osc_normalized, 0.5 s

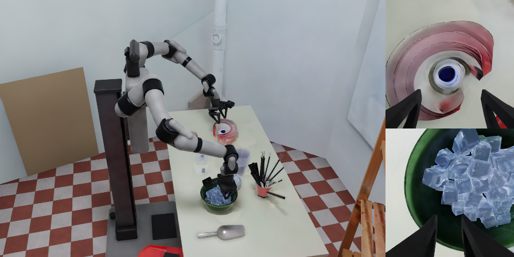R 367 -406 83, -1 -1 -100, -7 100 -1, 26. L 456 161 126, 28 -25 -93, -66 -75 0, 66. Camera 63 -1591 1285, 11 82 -56, 99 -13 0

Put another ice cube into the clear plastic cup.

[-0.002, 0.000, -0.059, 0.000, 0.000, 0.000, 0.40, 0.000, 0.000, 0.000, 0.000, 0.000, 0.000, -0.47]
